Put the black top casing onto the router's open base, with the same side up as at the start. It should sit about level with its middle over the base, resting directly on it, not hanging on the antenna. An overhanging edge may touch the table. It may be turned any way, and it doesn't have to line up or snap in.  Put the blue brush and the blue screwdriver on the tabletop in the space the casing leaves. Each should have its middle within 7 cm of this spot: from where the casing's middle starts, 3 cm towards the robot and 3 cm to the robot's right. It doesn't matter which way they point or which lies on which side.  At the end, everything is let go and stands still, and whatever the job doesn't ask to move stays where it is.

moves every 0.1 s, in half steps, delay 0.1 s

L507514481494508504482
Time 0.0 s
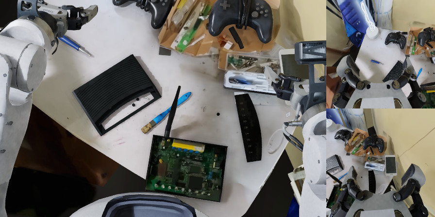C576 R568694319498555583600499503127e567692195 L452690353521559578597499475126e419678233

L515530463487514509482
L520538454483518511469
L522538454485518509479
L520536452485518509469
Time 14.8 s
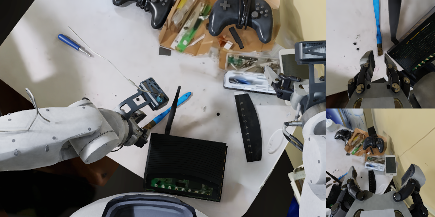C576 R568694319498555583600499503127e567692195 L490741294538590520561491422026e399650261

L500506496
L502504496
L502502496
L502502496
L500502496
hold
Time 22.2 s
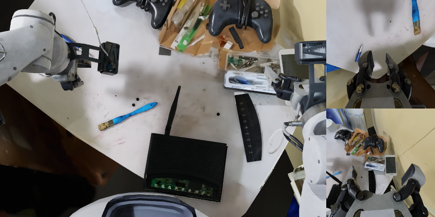C576 R568694319498555583600499503127e567692195 L451731326515599505491506401034e397632270

L476508552508528519500
L476508552508528519500
L476510550506528520500e549480532
L474508550506528520500e553474534
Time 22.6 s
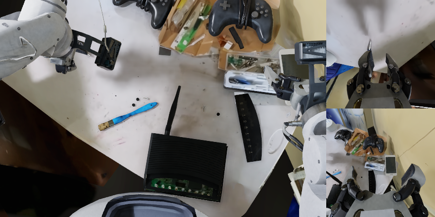C576 R568694319498555583600499503127e567692195 L447733336505600508472509404034e404631274

L470506549508528521500
L473506540505522518500
L482506530503518514500
L487504517501510508500e529482514
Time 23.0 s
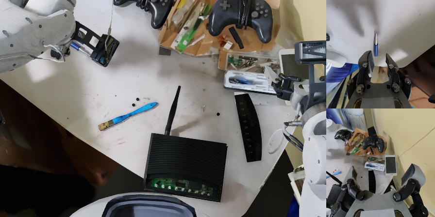C576 R568694319498555583600499503127e567692195 L443734346493599513453508412034e414628280

L489504513500508506500e527480514
L486502521505510510500
L487502519505510508500
L493502517502508506500
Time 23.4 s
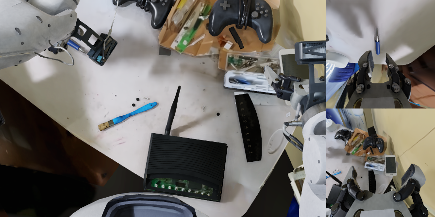C576 R568694319498555583600499503127e567692195 L442734348490599513449506414034e418626282

L491502517502508506500e525490508
L491502515502508506500e527488508
L487502515502508506500
L493502511
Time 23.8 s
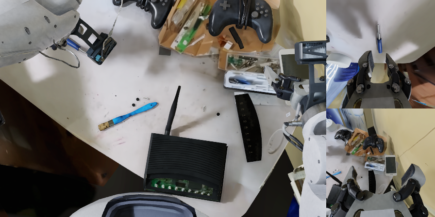C576 R568694319498555583600499503127e567692195 L441734351488598515444505417034e422625283

L498502504
hold
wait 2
L498520500
L498538500
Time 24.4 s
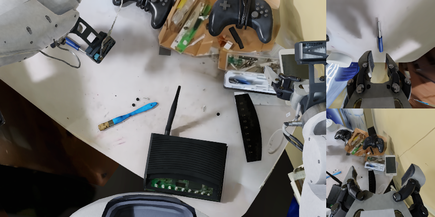C576 R568694319498555583600499503127e567692195 L440735352487598516443506418034e424627283

L498550496
L498550496
L498534496
L498520498
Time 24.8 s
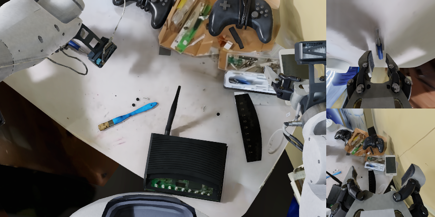C576 R568694319498555583600499503127e567692195 L440743352487598516443506418034e428632282

L498510500500500500467
L498510500500500500467e514500503
L500508498500500500478e512496503
L498504498500502502488
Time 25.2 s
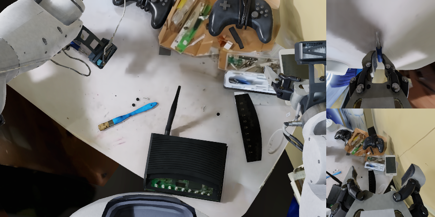C576 R568694319498555583600499503127e567692195 L440744352487598516443506418014e430633282

L498494496500502502488
L498482496500502500488
L509466485500496500490
L520452474500490500490
